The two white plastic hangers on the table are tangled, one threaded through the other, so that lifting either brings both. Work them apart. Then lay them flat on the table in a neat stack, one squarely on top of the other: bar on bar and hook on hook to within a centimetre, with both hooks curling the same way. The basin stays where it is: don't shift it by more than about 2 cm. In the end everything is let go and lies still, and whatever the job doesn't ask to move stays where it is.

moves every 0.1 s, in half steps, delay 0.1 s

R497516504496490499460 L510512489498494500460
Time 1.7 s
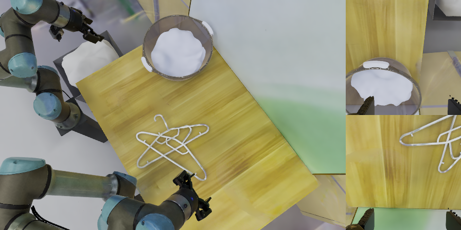C576 R524709239544586527445501584087 L423715391538589526445500583088

R493530507494482501460 L520522477496488501460
R485568518484458501460 L543552448491474503460
R477592527477442502467 L560570429487462504471
R472618532471426501483 L576590411483454505487
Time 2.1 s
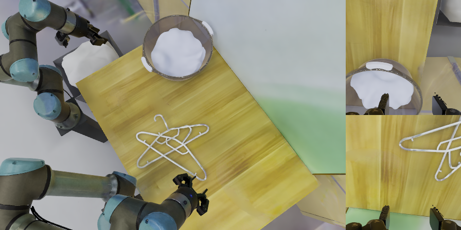C576 R523717240539588529432506573049 L428720385535590526436502577051

R472620532473424502491 L578592409483452505495
R472626532471422501500 L578596408483452507500
R472624532471422501500 L578596408483450507500
R472624532471422501500 L580594408483450505500
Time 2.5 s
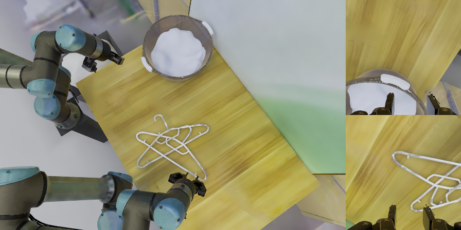C576 R517739246524593528406515532036 L442737369524594525416507554043

R473624530471422503500 L580594406483450505500
R472626532471422503500 L581594404483452505500
R473624530471422503500 L581594404483452505500
R472624532471422501500 L581592404483450505500
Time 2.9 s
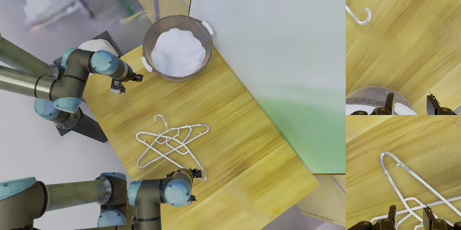C576 R512761252511598519403514481036 L457754352513597521403508525043

R473624530471422501500 L580592406483450505500
R473624530471424501500 L581592404481450505500
R473622530471424501500 L581592404483452505500
R478602525475436502500 L581592404483450505500
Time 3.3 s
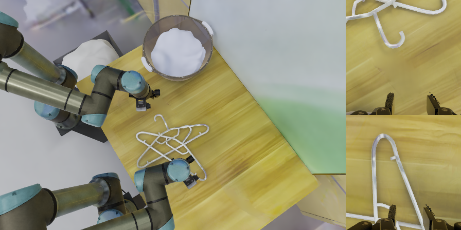C576 R508784257504600504423506436036 L471771335505599512400505493043

R480582521482448501500 L583592404483450505500
R490544511490472500500 L573584415483456503500
R495522505496486501500 L565574424485462504500
L538546452491476503500
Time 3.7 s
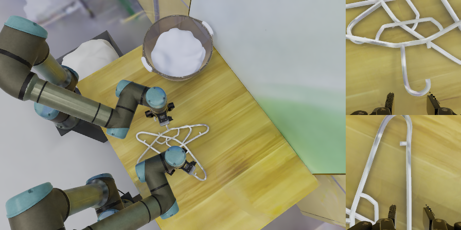C576 R505797260504600495445497416036 L485787319499600503407500464043

L523526471496486501500
L505506493
L505502497
hold
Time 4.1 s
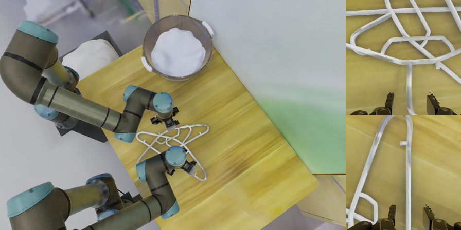C576 R505797260503600494446497416036 L489791314498600500410498456043

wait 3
R500512498 L500512498
R501524496498500500500 L498524498
R499552492496500501500 L494554497
R500570490493500503500 L491572494498500500500
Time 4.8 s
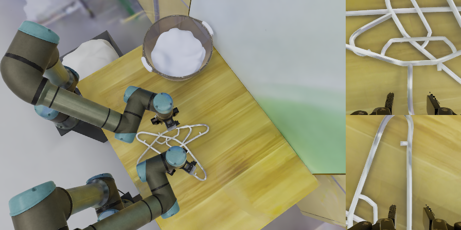C576 R505800260503600494446497416036 L489794314499600500410499456043

R500572490495500503500 L491576494
R499560492 L495562495
R499542494 L496544497
R499532496 L498534500
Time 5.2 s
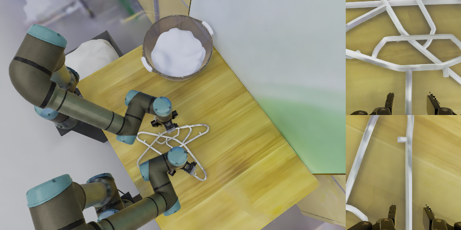C576 R505811259502600492446494416036 L488806313499600499410498456043

R498518498498500502464 L498518500500500502460
R498510500498500502464 L498510500500500502460
R498504500498500500466 L498504500498500500460
R500502500500500500482 L500502502500500500474
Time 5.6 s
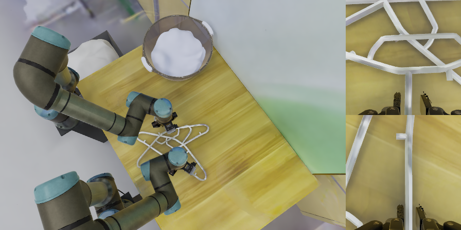C576 R505814258501600491446493416013 L488809312498600498410498456018

R498500500500500500491 L498502502500500500490
R498500500500500500491 L498500502500500500491
R498500500500500500491 L500502502500500500491
hold
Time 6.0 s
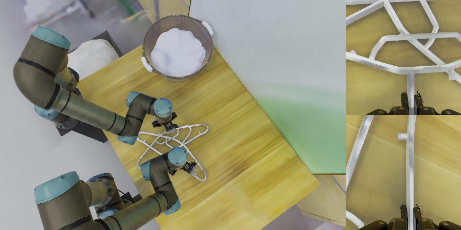C576 R505815258501600491446493416009 L488809313499600498410498456010

hold
hold
hold
R500498498 L500492500504500503491
R500496498504500501491 L500484498509500506491
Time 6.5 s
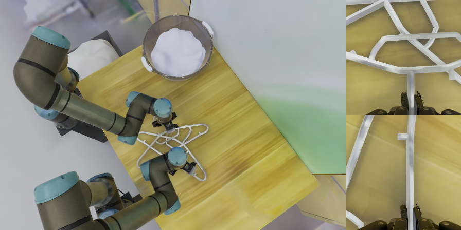C576 R505815258501600491446493416009 L488809313498600498410498456010

R505492495510500502491 L501462496520500511491
R507490495514500502491 L504446490528500515491
R516488487512500502491 L496444497528500515491
R519490481510500502491 L489456508524500512491
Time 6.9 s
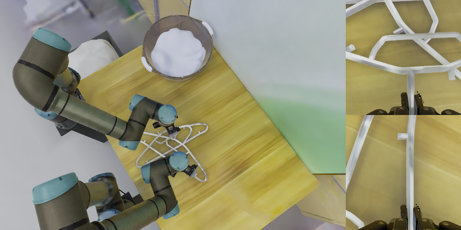C576 R506813257500600496446497416009 L488803312491599511410497456010

R532494467506500501491 L471478526513500506491
R537498461 L466486533506500503491
R544500455 L457496541
R546500457 L458498544
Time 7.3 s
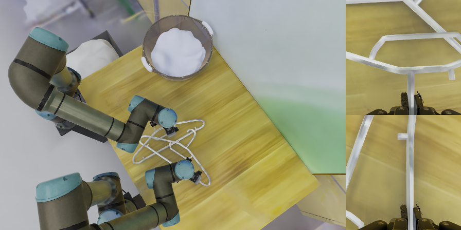C576 R511812251500600500446500416009 L483799317486597519411496455010

R546500455 L458498546
R544500457 L458498546
R544498457 L458496544
R544498457 L461498542
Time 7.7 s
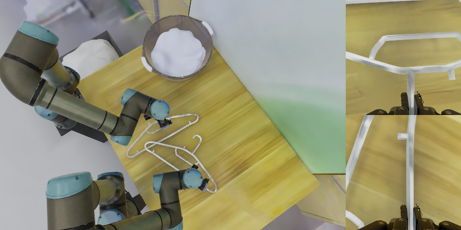C576 R519812243499600500446500416009 L475799325486597519411496455010

R534500467 L470498532
R524500476 L480498523
R511500492 L490498511
R509498495 L497498504
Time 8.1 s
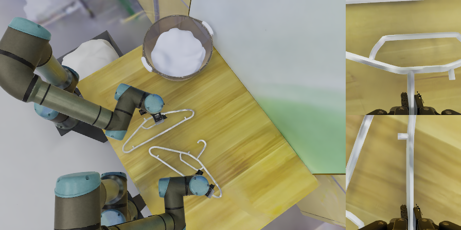C576 R524812237499600500446500416009 L470799331486597519411496455010

hold
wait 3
R502508502 L505498495496504497491
R500518502 L508496491491504494491
R500526502 L515494480479510490491
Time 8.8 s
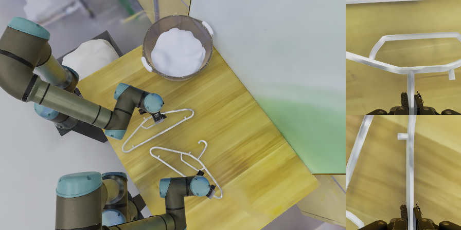C576 R525813237500600500446500416009 L470799331487598518410496456010

R498530500 L520494477472512487491
R498522500500500500519 L528494468466516484491
R498512500500500500519 L530494464466516484491
R498498500500500500519 L548496443471526489491
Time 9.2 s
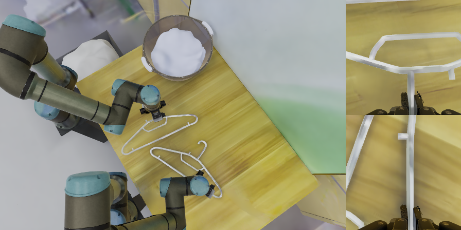C576 R525817237500600500446500416015 L474797326496600502407497464010

R500492500500500500508 L563502425477534494491
R501460496500500500508 L585508401484544497491
R506428491500500500508 L595512390488550500491
R521404459500500500540 L601514381490554500491
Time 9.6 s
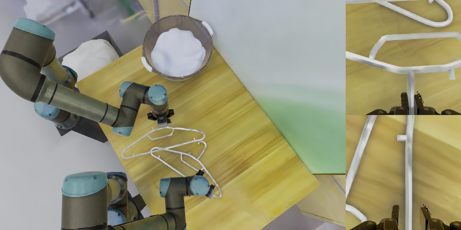C576 R525814237499600500446500416032 L486798312499599488401497486010

R533402433500500500540 L600516383490552500491
R549410399500500498540 L599514383490552500491
R553416387500500498537 L600514383490552500491
R553428385500500500524 L599514383490552500491
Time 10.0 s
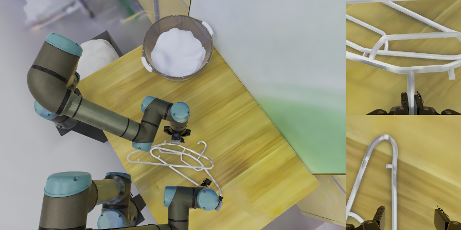C576 R531797224500600500446500416070 L505800291494598483402498519010

R550430393500500500511 L599516383490552500491
R535452425 L593514390492550501491
R522470451 L590514395492546501491
R507490483 L561512425494532501491
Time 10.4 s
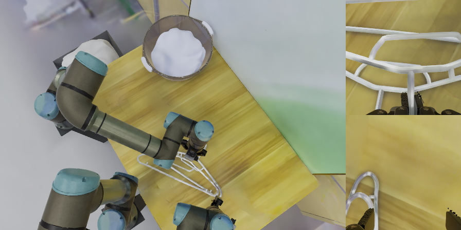C576 R539786207500600500446500416087 L523802271488597480413500549010

R503494492 L538508452496520501491
L511504482498508502491
L506504491
L498504498
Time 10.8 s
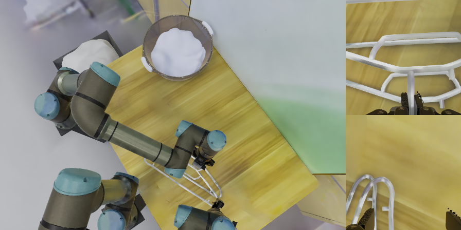C576 R540785205500600500446500416087 L530803263486597479419501559010

hold
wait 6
L505506509
L509514518
L522530538
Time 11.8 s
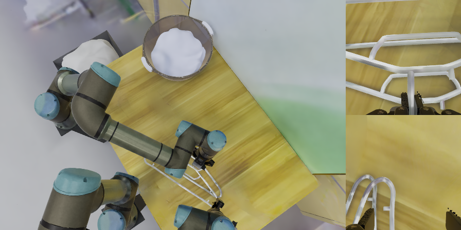C576 R540785205500600500446500416087 L530804263485597479420501560010

L532540554502500500491
L532546552
L523542542
L513534520
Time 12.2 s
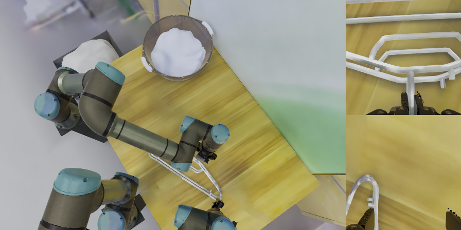C576 R540785205500600500446500416087 L534811271485597480420500560010

L506526511
L504514503
L502508502
L502504502
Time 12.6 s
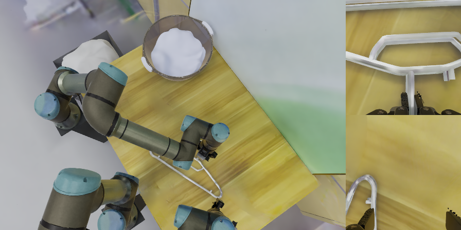C576 R540785205500600500446500416087 L535815273485597480420500560010

hold
hold
hold
L502500500500500500519
L500500500500500500519
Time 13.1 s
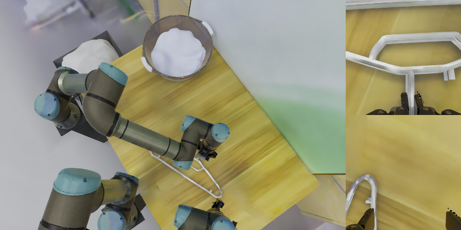C576 R540785205500600500446500416087 L536816273485597480420500560010

L500494500500500500519
L500490500500500500510
L500460500500500500540
L502430500500500500540
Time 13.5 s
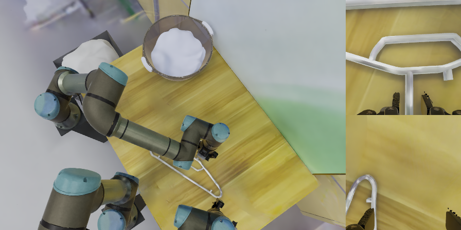C576 R540785205500600500446500416087 L535815273484597480420499560029

L500386500500500500540
L500364500500500500540
L500362498500500498533
L502380498500500498520
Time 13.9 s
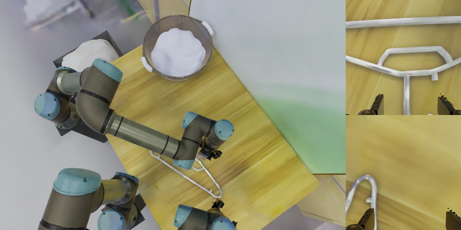C576 R540785205500600500446500416087 L535796273484597480420499560074

L500426498500500498508
L500458498
L498488498
L498492498
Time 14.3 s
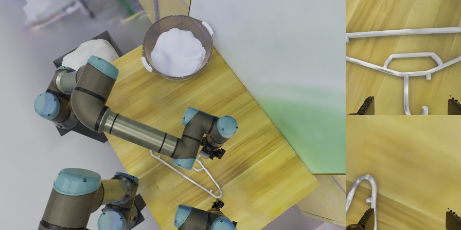C576 R540785205500600500446500416087 L536784274485597480420500560088

L500494498
L500494498
L500496498
hold
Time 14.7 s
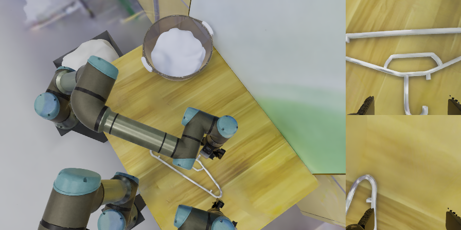C576 R540785205500600500446500416087 L536783273485597480420500560088

hold
hold
hold
hold
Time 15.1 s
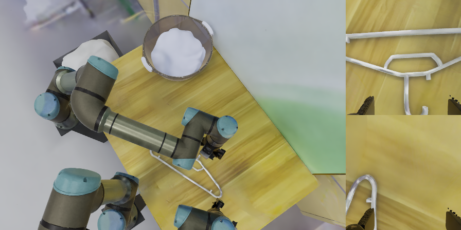C576 R540785205500600500446500416087 L536783273485597480420500560088

hold
hold
hold
hold
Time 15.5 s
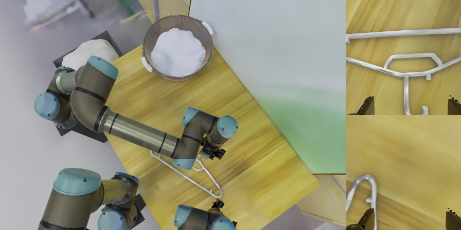C576 R540785205500600500446500416087 L536783273485597480420500560088

hold
hold
hold
hold
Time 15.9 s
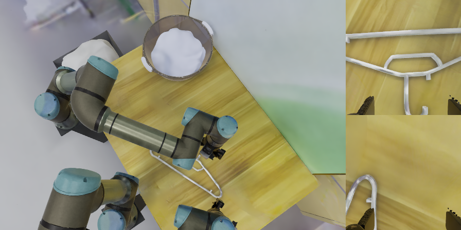C576 R540785205500600500446500416087 L536783273485597480420500560088

done
